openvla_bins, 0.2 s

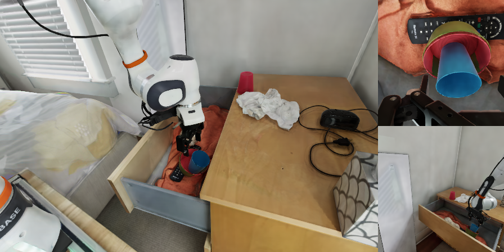R 14 85 723, 10 80 60, 52 -55 65, 88. Camera 423, -9 -80 -59

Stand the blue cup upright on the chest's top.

127 133 135 127 126 126 253
